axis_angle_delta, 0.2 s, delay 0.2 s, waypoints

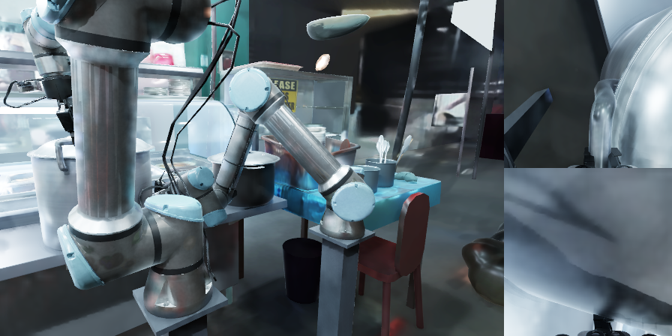R 499 177 91, 89 20 -42, 37 24 90, 0. L 349 427 344, -5 -17 -98, 95 -31 1, 13. Camera -565 521 429, 78 -59 -20, -60 -80 0

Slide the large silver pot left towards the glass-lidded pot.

right position: 0.2 4.8 -0.1; rotation: -0.54 0.24 0.80 1.1
left position: 0.3 4.8 -0.1; rotation: 0.34 0.67 -0.66 0.5; gripper: 0.0
